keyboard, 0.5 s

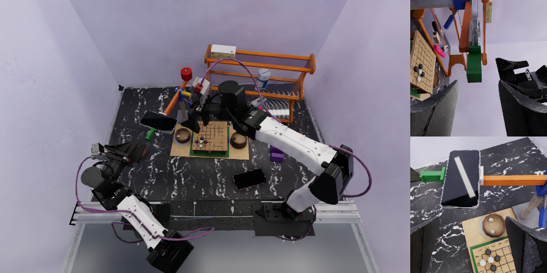R -83 531 408, -92 22 32, 34 5 94, 81. L -273 599 328, 32 -3 95, 2 -100 -4, 48. Camera 845, -3 86 51, 100 4 0

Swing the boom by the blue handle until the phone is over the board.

R> d9 f82 w93 k3 e1 j11 x81 L> d1 r1 w1
